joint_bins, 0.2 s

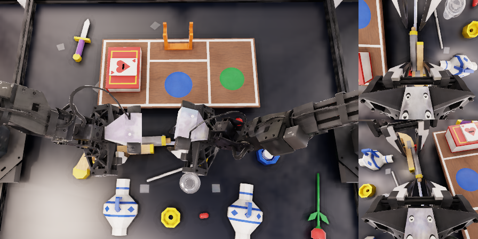R joints 3 22 35 35 -15 -26, 8 18 20, 10 72 -69, 99 -15 -1, 34. L joints -2 4 49 5 17 -9, -4 131 18, 1 -34 -94, -100 -4 0, 39. Camera -131 -2 693, 27 1 -96, 0 -100 -1

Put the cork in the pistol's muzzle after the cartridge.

129 123 132 132 129 124 146 128 128 128 128 128 128 108
